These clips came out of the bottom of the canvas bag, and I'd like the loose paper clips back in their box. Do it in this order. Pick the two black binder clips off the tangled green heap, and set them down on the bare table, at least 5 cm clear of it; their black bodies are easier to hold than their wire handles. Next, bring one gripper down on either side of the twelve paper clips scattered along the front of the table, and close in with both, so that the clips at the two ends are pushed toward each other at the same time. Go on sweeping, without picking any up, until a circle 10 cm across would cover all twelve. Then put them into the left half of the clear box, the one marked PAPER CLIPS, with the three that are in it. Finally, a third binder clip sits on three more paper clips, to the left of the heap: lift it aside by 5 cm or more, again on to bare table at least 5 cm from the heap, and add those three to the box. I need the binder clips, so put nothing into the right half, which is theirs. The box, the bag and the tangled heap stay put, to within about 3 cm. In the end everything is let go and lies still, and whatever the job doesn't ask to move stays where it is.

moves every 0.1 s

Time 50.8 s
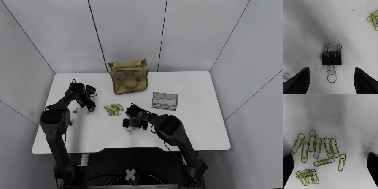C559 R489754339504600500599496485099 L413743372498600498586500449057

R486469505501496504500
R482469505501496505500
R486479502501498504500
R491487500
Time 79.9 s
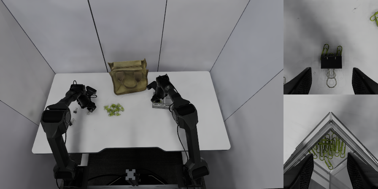C559 R529746384498600501578501563045 L413747371498600497586500450051

R503452494510500502500 L499525500
R505443490512500503500 L500522500
R514458468509501502500 L500515500
R522475450505500501500 L500510501
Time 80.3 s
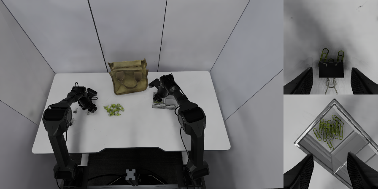C559 R531732377495599510578498562045 L413752371498600497587500450049

R526491436 L500507500
R526497433 L500506500
R518500446500513501500 L500506500
R511502459498525501500 L499506500
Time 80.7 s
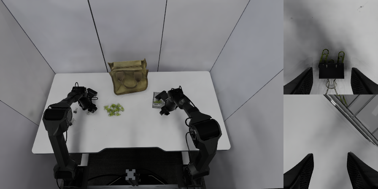C559 R539732356495599509582499557045 L413753371498600497587500450049

R505505467496535501500 L500505500
R501507467495538501500 L500503500
R500508470495535500500
R499508472496532500500
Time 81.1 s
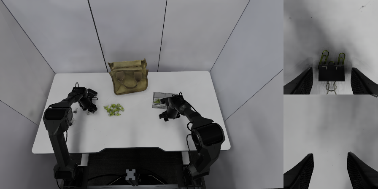C559 R540736344498600503598501520045 L413754371498600497587500451049

R499505480497524500516
R498503485498518500516
R498499492500510500508
R498497497501505500500
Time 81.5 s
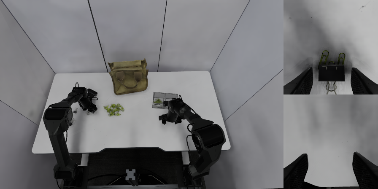C559 R540737340500600500600500501060 L413754371498600497587500451049

R498496499
R498497500
R498497500
R498496499
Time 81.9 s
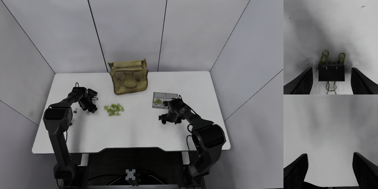C559 R540737340499600501600501500060 L413754371498600497587500451049

R498497499
R499498499
hold
hold
hold
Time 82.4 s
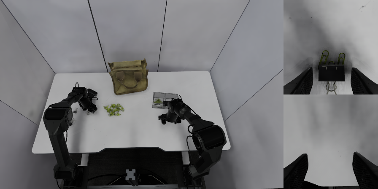C559 R539737339499600501600501500060 L413754371498600497587500451049

L500500500500501500477
L500500500500500500477
L500500500500500500488
L500500500500500500494
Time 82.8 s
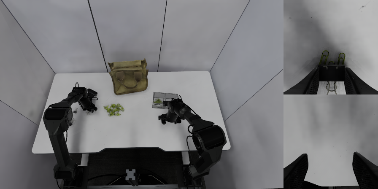C559 R539737339499600501600501500060 L413754371498600497587500451032

L500500500500500500494
L500500500500500500494
L500488500500500500504
L500476500
L500472500
L500469502
L500477502
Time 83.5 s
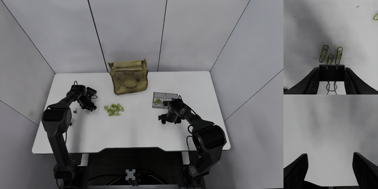C559 R539737339499600501600501500060 L413748371498600496587499451032

L500485502
L500490502
L500491502
L500491502
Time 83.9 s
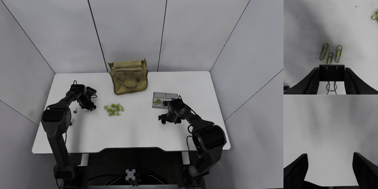C559 R539737339499600501600501500060 L413747371498600496587499451032

L500491503
L500493502
L500495501
L500498500
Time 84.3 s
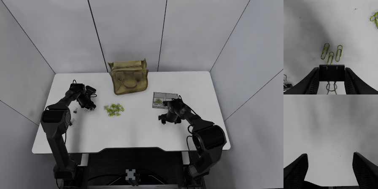C559 R539737339499600501600501500060 L413745371498600497587500451032

hold
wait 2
L484499510501501500500
L469498519502501500500
L450498530503501501500
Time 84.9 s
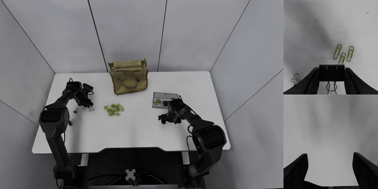C559 R539737339499600501600501500060 L406743376498600500587502451032

L440502534
L441509533500501501500
L446515530
L468527517496501499500
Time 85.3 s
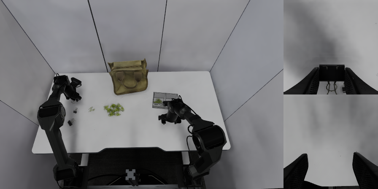C559 R539737339499600501600501500060 L386744388497600503588504452032

L486536506494501498500
L499533499495501498500
L504527498496501499500
L503516500
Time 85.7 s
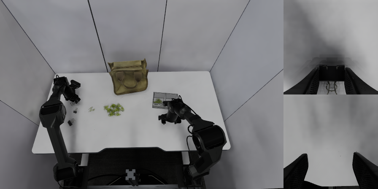C559 R539737339499600501600501500060 L384753387498600497588500452032

L503510501
L502507501
L503506501
L503506501
L503507501
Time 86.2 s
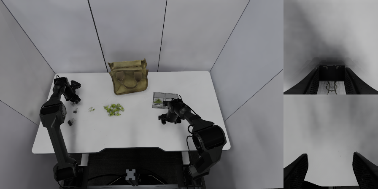C559 R539737339499600501600501500060 L384754387499600497588500452032

L502506501
L502504501
L501502501
hold
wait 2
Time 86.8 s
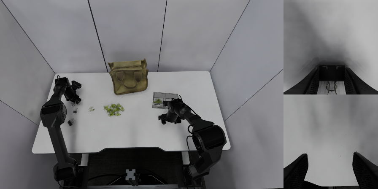C559 R539737339499600501600501500060 L385755388499600497587500451032

L500501500500500500514
L500501500500500500514
L500501500500500500509
hold
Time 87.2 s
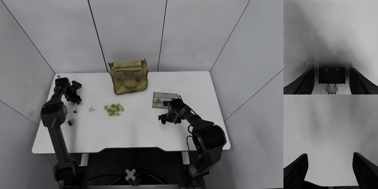C559 R539737339499600501600501500060 L385755388499600497587500451045

L499499499
L499499499
L499484499502500500500
L499469499504500500500
L514465490503503500508
L529467483503506500508
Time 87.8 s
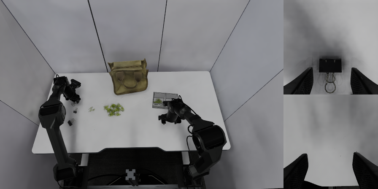C559 R539737339499600501600501500060 L386748386498600500587501450050

L547482473500509500515
L558494470499512500512
L556499471499511500514
L549500474499510500509
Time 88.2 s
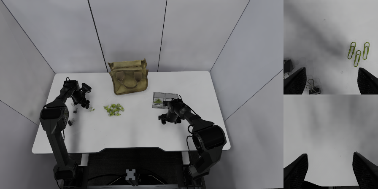C559 R539737339499600501600501500060 L405746376499600497579499439068

L534498481500506500508
L523497487501504500500
L511496494
L504496498
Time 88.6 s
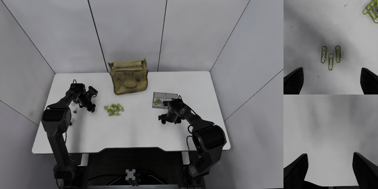C559 R539737339499600501600501500060 L413747372499600496575498434074

L501496500
L500496501
L500495501
L500495501
L500496500
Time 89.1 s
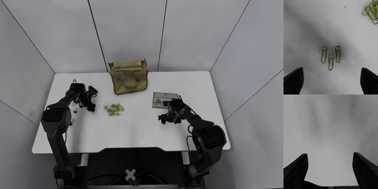C559 R539737339499600501600501500060 L413746372499600497576499435074

L500498500
hold
hold
hold
L499511500500500500474
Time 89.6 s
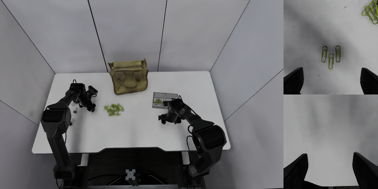C559 R539737339499600501600501500060 L413746372499600498576499435068

L498522500500500500474
L497527501499500500485
L497528500
L497524499
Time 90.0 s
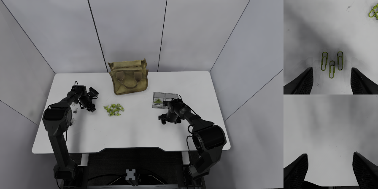C559 R539737339499600501600501500060 L413752372499600498576500435048

L497520498
L497515498
L497510498
L498507499
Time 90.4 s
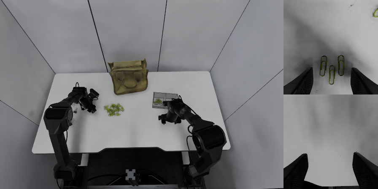C559 R539737339499600501600501500060 L413755372499600498576500435048

L498506498
L497506498
L497506498
L498505499
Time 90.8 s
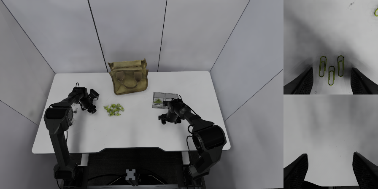C559 R539737339499600501600501500060 L413755372499600497576499435048

L499503500
L499503500
L499502500
L499502500
L499502500
L499502500
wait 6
L500501499500500500495
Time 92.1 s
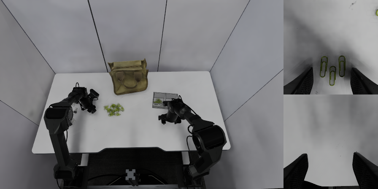C559 R539737339499600501600501500060 L413756372499600498576500435047

L500501499500500500495
L500501499500500500495
L501501498500500500495
L501501498499500500495
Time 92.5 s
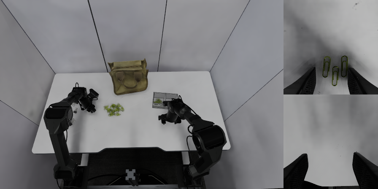C559 R539737339499600501600501500060 L412756373498600499576500435040

L502501498499500500495
L501501497499500500495
L501501497499500500495
L502501497499500500495
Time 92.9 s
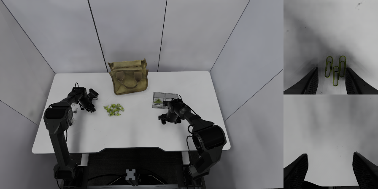C559 R539737339499600501600501500060 L412756373498600499576501435034

L502501497499500500495
L502501497499500500495
L502501497499500500495
L503501497499500500495
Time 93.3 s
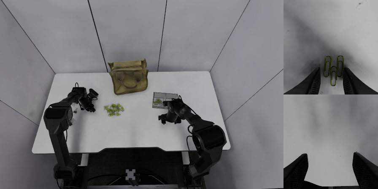C559 R539737339499600501600501500060 L411756373498600500576501435028

L502501497499500500495
L502500497499500500495
L502501497499500500495
L502501498499500499495
